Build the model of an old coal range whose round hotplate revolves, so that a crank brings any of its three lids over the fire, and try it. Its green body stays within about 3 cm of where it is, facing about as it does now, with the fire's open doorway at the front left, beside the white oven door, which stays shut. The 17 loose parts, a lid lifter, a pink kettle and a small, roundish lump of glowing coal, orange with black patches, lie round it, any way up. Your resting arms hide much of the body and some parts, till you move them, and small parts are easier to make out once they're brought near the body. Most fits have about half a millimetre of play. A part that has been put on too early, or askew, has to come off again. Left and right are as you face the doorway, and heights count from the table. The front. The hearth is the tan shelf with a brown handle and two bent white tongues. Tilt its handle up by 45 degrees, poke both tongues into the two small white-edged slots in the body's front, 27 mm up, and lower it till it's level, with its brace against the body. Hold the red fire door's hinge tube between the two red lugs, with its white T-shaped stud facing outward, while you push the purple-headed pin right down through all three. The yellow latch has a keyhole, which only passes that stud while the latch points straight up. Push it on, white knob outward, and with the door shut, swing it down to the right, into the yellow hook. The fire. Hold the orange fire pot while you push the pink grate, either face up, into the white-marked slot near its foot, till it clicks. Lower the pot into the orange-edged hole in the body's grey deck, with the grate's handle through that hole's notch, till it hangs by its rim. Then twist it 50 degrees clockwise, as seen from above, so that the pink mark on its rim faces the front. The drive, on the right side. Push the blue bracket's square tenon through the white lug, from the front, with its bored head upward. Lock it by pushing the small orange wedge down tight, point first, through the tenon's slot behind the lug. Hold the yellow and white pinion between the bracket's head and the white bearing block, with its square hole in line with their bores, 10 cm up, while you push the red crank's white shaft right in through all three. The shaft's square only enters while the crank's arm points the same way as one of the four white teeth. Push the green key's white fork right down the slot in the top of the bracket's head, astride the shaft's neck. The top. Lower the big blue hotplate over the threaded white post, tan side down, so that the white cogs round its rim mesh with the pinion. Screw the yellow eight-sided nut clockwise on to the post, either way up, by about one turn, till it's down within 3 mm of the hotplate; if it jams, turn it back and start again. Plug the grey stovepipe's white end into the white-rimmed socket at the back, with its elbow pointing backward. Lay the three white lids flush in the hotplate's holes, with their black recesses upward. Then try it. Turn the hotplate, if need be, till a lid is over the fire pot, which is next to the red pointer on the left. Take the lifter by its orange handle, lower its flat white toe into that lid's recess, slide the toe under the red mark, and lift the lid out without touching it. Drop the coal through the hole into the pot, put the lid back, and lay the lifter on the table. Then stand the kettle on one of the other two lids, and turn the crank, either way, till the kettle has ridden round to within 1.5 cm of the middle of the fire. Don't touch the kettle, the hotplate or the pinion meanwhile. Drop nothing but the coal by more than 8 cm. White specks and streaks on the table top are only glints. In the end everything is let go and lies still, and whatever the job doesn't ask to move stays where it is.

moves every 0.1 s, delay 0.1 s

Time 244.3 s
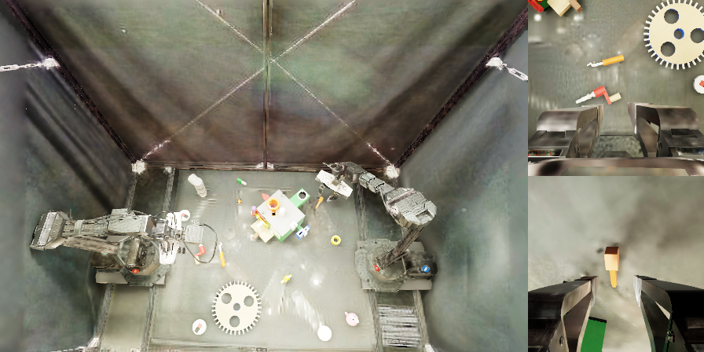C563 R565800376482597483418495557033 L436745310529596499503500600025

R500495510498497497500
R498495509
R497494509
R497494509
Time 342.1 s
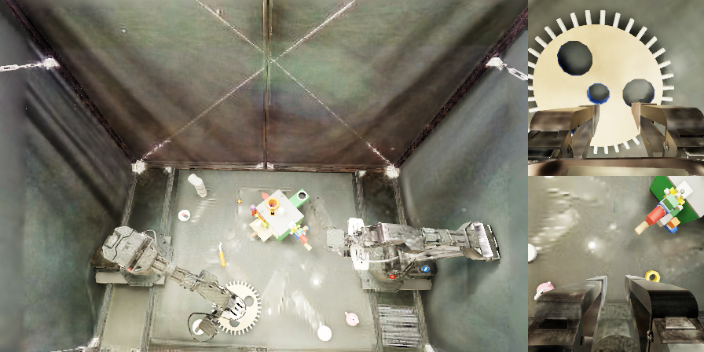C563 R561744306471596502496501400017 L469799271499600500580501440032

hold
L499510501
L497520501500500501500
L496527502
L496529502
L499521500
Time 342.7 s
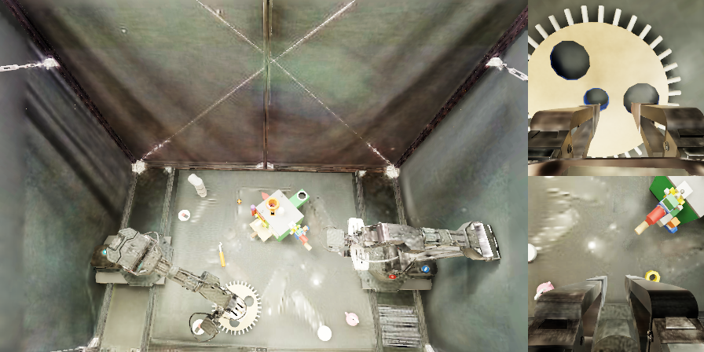C563 R561744306471596502496501400017 L469805271499600500580501440032

L501512500500500499500
L501506500
L499503500
L497502501
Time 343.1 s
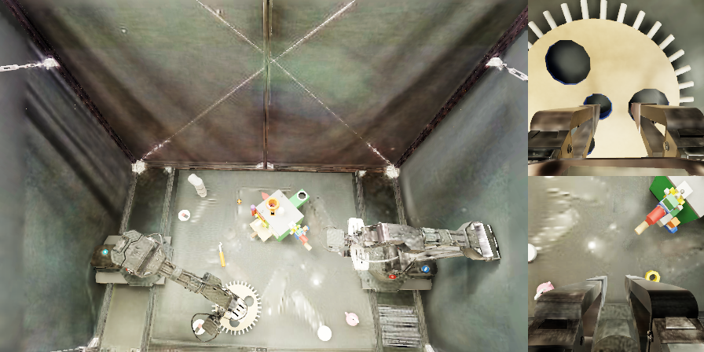C563 R561744306471596502496501400017 L470809271500600500580500440032

L497502501
L497502501
L497502501
L498501500
hold
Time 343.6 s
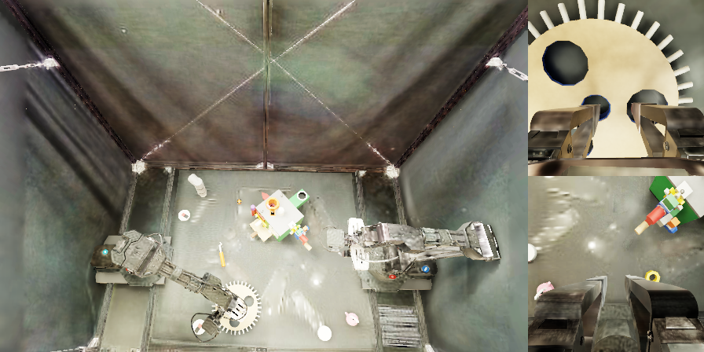C563 R561744306471596502496501400017 L469809271500600500580500440032

hold
L499500500500500500470
L499500500500500500470
L499500500500500500480
L500500500500500500480
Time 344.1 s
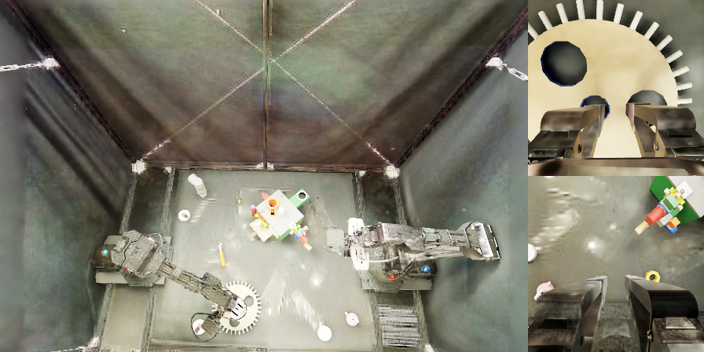C563 R561744306471596502496501400017 L469809271500600500580500440021

L499500500500500500480
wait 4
L502489498499500499490
L504479497499500498490
L503476499499500499490
L502476499499500499490
L504482498
L507486497
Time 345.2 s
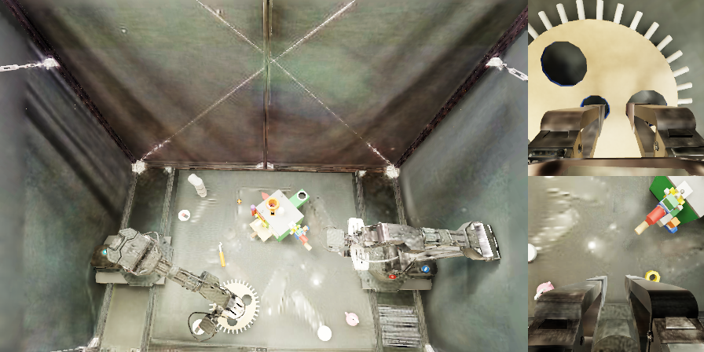C563 R561744306471596502496501400017 L467805272498600501580502440021

L507490497
L508490496
L508490497
L508490497
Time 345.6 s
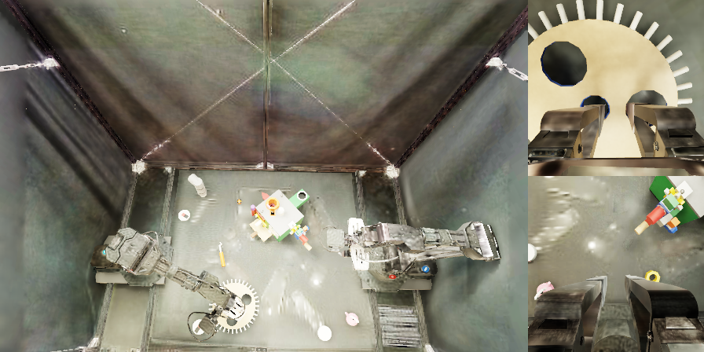C563 R561744306471596502496501400017 L467804272498600501580502440021

L506493497
L503496499
L502498500
L502498500
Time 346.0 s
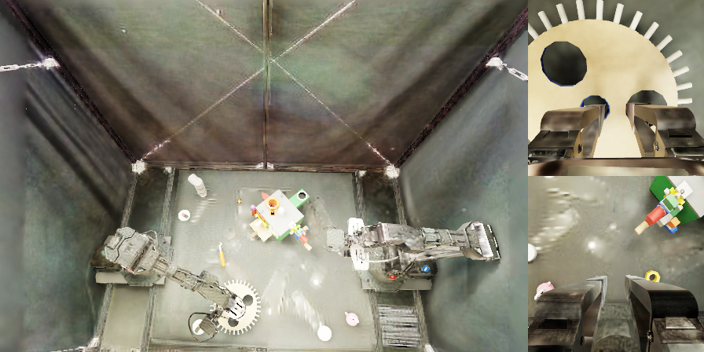C563 R561744306471596502496501400017 L469802271500600500580500440021

hold
hold
hold
R481500502502505508537 L503489504497498490490
R462501505504510515537 L505479508493496480490
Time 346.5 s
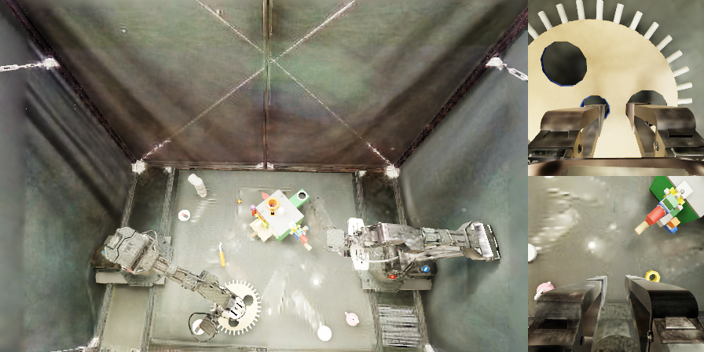C563 R560744306469595503495501400023 L469801271502600499580498440021

R443499506505515524524 L509472516490493470490
R433498507504517529505 L512471522488491466490
R428495507502516532500 L517472528486489464490
R426494508500515532500 L519474531485488464490
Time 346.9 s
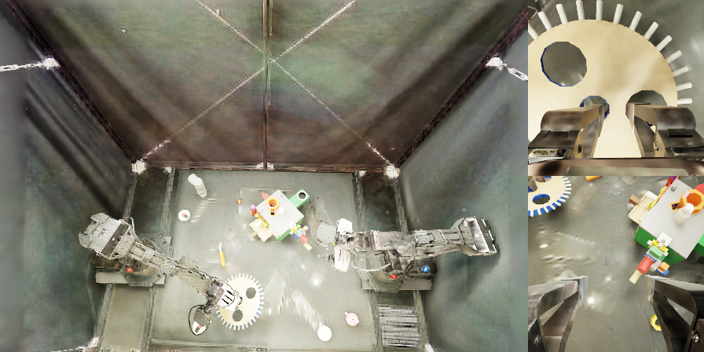C563 R541742309444582515474500404053 L474789276539591487577460450021

R434491507498511529500 L521476534485488465490
R443488505497507525500 L523477535485488465490
R466492503498502515500 L524483536484489468490
R486497502500500506500 L525488537483489471490
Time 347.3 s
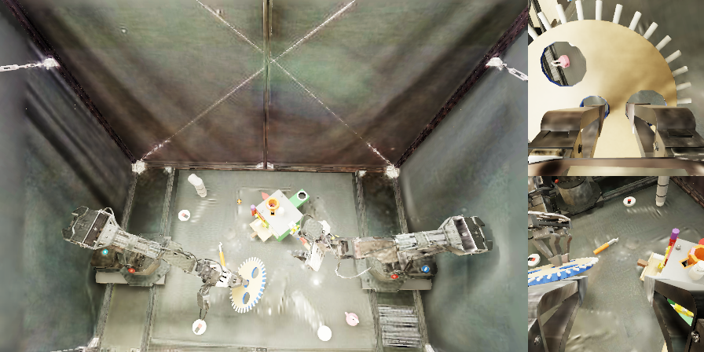C563 R518739311423560522462485409053 L484778287577561481555421472021

R497499502 L527487535483492472490
L528485533484494472490
L531482531482497471490
L533480530481499470490
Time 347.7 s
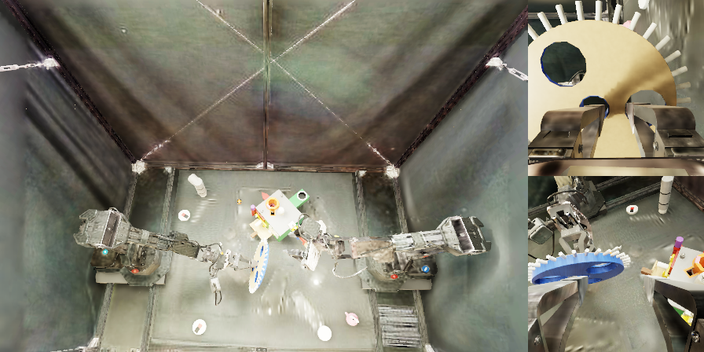C563 R516738311421558522463484409053 L495768300595523480522403494021

L536478526481503467490
L536478522481506465490
L531480514484509468490
L525483507487510471490
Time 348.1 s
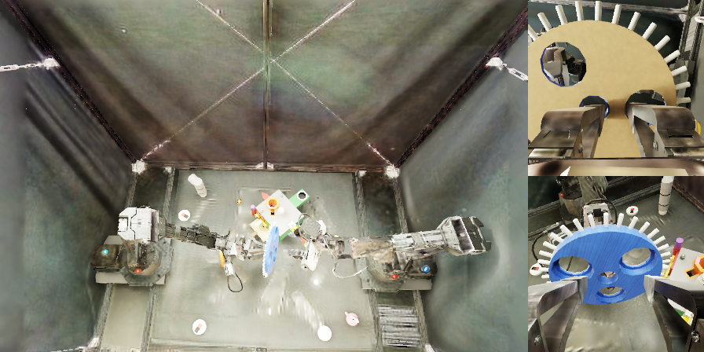C563 R516738311421557522463484409053 L508758310595478477482403516021

L514493501492507483490
L504501498496504493490
L500506498498503499490
L499507498498502501490
